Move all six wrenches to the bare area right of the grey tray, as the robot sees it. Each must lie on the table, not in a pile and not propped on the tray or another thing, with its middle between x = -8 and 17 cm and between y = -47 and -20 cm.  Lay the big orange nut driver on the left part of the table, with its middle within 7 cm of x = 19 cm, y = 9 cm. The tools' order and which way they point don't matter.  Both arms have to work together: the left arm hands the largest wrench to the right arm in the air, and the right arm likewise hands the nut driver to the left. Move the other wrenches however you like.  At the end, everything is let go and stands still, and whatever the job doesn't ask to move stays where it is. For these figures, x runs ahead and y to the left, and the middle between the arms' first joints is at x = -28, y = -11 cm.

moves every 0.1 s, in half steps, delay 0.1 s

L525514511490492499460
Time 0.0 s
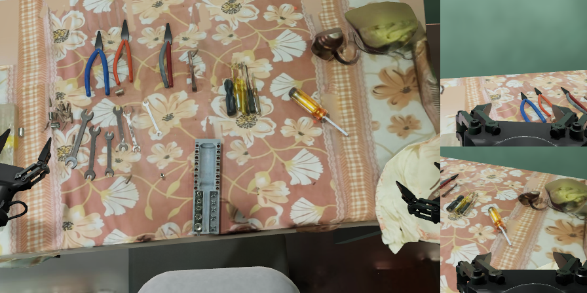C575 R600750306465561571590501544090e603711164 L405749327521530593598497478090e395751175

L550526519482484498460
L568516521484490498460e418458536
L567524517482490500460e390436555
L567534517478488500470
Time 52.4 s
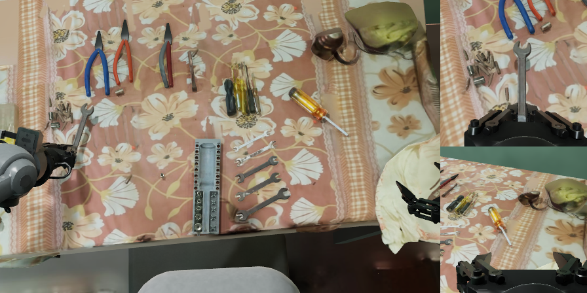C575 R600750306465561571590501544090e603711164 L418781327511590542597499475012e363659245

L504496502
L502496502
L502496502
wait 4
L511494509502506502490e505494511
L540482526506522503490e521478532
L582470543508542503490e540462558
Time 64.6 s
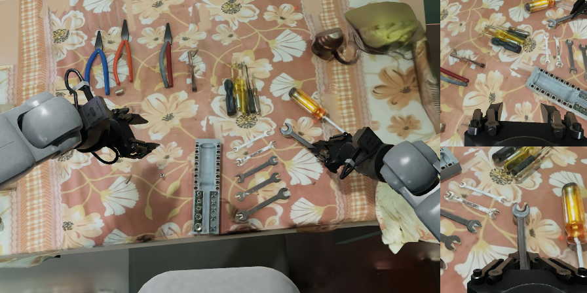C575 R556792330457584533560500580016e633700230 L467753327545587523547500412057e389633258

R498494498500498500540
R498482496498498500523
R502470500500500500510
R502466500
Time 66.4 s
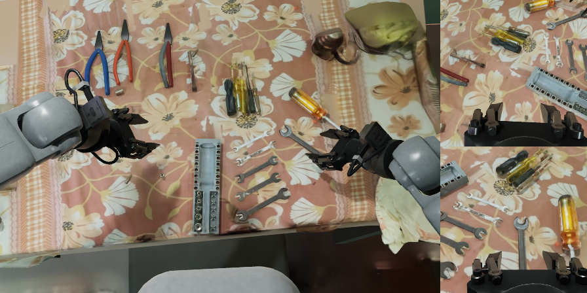C575 R556782330455583532560502580061e633700227 L467753327545587523547500412057e389633258

R502500559500504500500e500476560
R516498562500506498500e498466558
R530498559500506496500e495460550
R544496557501508494500e494452540
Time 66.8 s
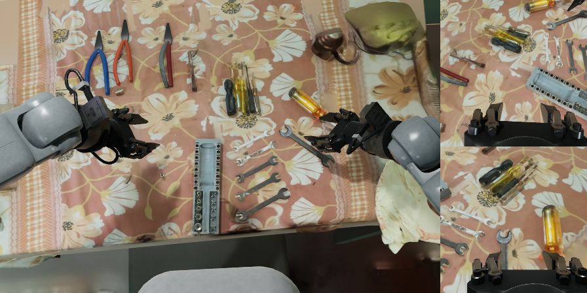C575 R557783341455583532563504578061e633695238 L467753327545587523547500412057e389633258

R550482557505510492500e495450530
R541476546507508493500e496464516
R518486522e497484506
R507496509
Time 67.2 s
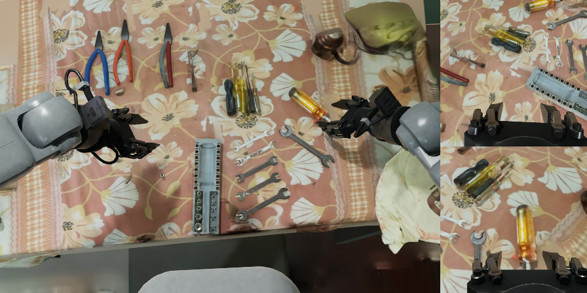C575 R563781348459584536566500575061e632689242 L467753327545587523547500412057e389633258

R504498504
R504498504
R504498502
R504498502
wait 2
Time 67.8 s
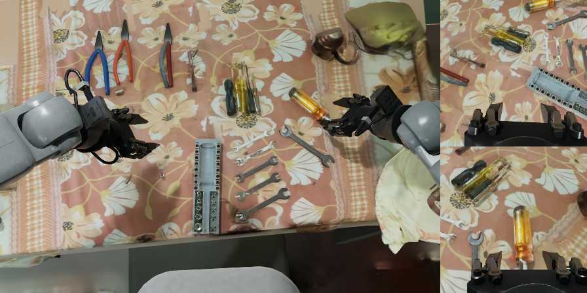C575 R564781348460584536567500575061e632688243 L467753327545587523547500412057e389633258

hold
R497510506
R491520511500498500500
R489528511498496498500e483446552
R491528511498496498500e480448554
R493530509496496496500
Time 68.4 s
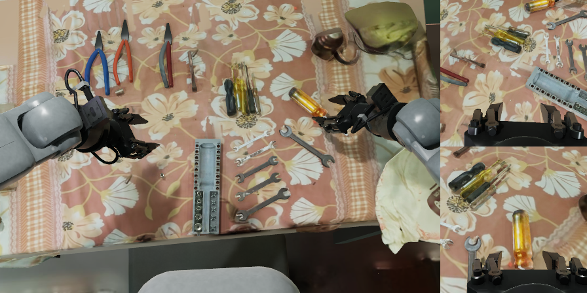C575 R561784352458583537566500575061e630682249 L467753327545587523547500412057e389633258

R491530509
R487528511
R487526509
R492518503
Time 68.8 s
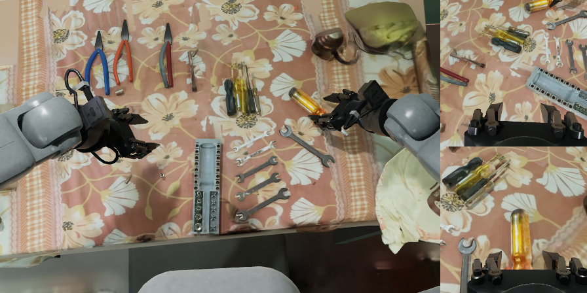C575 R559789354459584535565500576061e627677257 L467753327545587523547500412057e389633258

R496514502
R498514502
R498512500500500500460
R498506500500500500460e495492508
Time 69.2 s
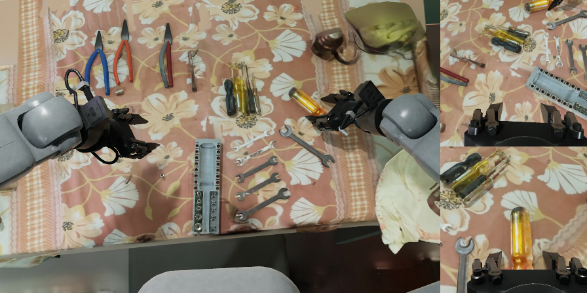C575 R559792354459584535565500576055e626676259 L467753327545587523547500412057e389633258

R498500502500500500460e495490508
R500500500500498500469
R500500500500500500471
R500500500500500500471
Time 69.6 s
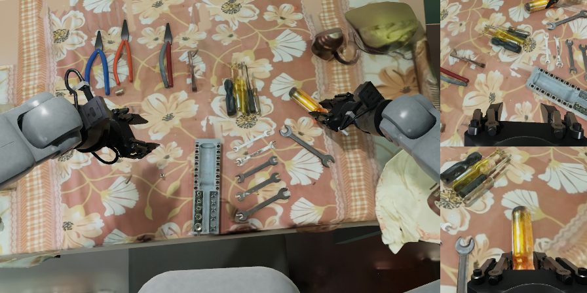C575 R559792354459584535565500576030e625675260 L467753327545587523547500412057e389633258

R498500500500500500471
R498488500
R498476500
R496478502
R494478501
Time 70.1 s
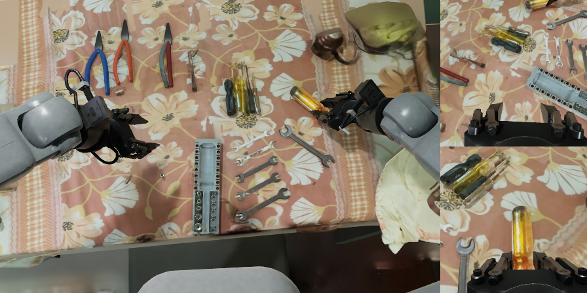C575 R559790354459584535565500576030e626675259 L467753327545587523547500412057e389633258

R492476497
R488468499
R488468499e496478496
R488468501e492472497
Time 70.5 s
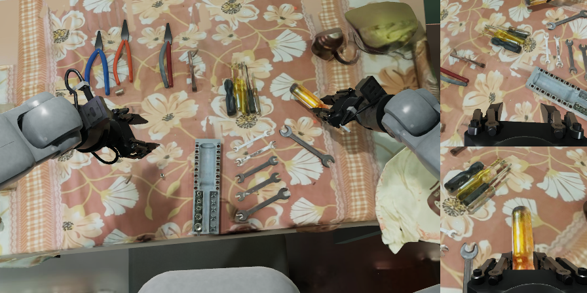C575 R558785354459584535565500576030e626674257 L467753327545587523547500412057e389633258

R492476501
R494486499
R496496498
R496498498
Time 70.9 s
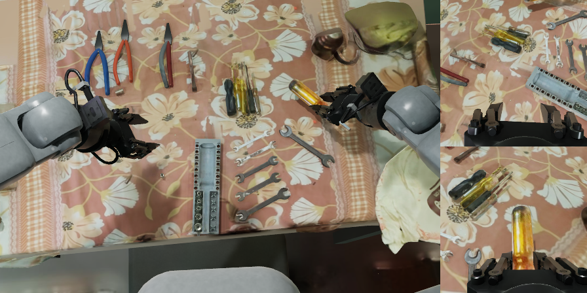C575 R557781354459584535565500576030e625671257 L467753327545587523547500412057e389633258

R496500498
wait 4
R491494505502496500490e495494508
R468478517504484498490e483478526
R437460528507466495490e462460554
R398446536511450495490e441446580
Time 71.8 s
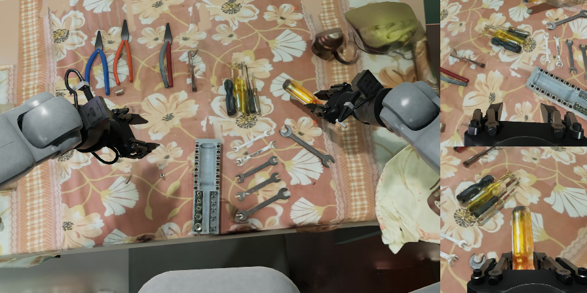C575 R550777356455583532555498583030e621667263 L467753327545587523547500412057e389633258

R359446524509438495490e417442600
R327456496505426492490e398448612
R305470464501418494490e381460616
R302486433497416494490e372476611
